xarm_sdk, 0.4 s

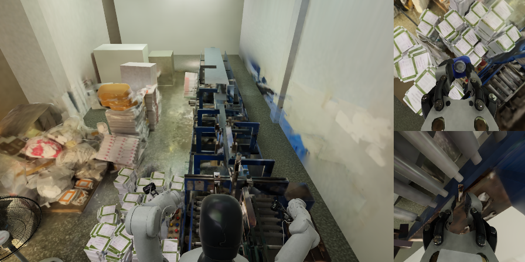R 532 -548 276, 30 0 -96, 69 -70 21, 20. L 435 344 564, 50 52 -69, 72 -70 0, 27. Camera -373 61 1634, 83 2 -55, 3 -100 0
right.set_servo_cartesian([531.9, -548.2, 275.9, 167.6, -12.1, 47.2])
right.set_gripper_position(140)
left.set_servo_cartesian([435.5, 344.3, 564.2, 179.8, -46.2, 46.1])
left.set_gripper_position(192)

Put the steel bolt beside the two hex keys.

right.set_servo_cartesian([533.9, -551.1, 257.8, 167.7, -11.4, 47.0])
right.set_gripper_position(100)
left.set_servo_cartesian([435.4, 344.3, 564.2, 179.7, -46.2, 46.1])
left.set_gripper_position(0)
